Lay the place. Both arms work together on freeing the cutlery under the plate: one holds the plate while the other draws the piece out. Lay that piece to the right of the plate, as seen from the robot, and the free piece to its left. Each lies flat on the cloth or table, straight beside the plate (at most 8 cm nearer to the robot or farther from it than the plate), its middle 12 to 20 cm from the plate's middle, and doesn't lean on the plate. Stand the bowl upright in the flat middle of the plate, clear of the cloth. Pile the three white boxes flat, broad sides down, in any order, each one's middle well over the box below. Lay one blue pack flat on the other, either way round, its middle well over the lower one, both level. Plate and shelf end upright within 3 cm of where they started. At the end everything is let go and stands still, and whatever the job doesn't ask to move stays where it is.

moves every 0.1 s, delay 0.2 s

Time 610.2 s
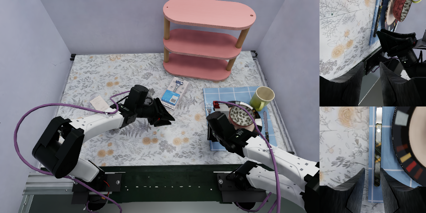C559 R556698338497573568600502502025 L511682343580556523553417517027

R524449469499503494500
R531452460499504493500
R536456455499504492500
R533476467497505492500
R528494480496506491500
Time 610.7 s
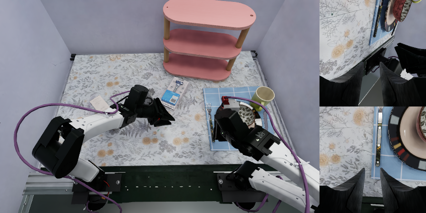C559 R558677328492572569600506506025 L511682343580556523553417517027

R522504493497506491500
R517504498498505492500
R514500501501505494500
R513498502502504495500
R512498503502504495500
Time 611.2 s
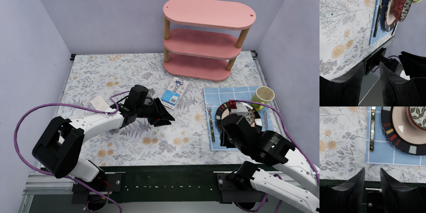C559 R561676322494575566600504505025 L511682343580556523553417517027

R512497503503504495500
R512497503503504495500
R512497503503504495500
R513497504502504495500
R512497504502504495500
R512497503503504495500
R511497503503503495500
R511497503503503495500
R512497503503504495500
R512497503503504495500
R512497503503504495500
R512497503503504495500
R512497503503503495500
R510497503502503496500
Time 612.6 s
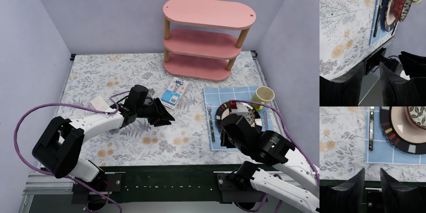C559 R562676322496575566600503503025 L511682343580556523553417517027

R509497503502502497500
R508497503502502497500
R508497503502502497500
R508497502502502497500
R508497503502502497500
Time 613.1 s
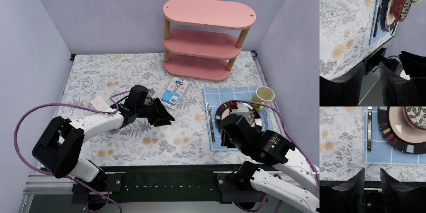C559 R562676322496575567600502503025 L511682343580556523553417517027

done
